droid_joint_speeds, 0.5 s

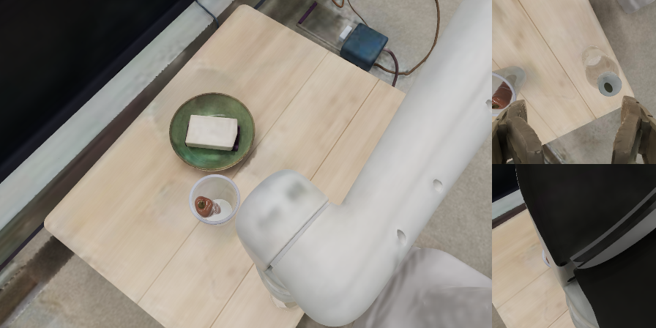R joints 0 35 79 87 -36 85 -158, 442 167 250, 1 3 -100, -84 54 0, 96. Camera 458 231 819, 19 -29 -94, -83 -56 0

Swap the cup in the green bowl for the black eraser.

[0.10, -0.05, -0.03, 0.16, 0.06, -0.09, 0.17, 0.59]
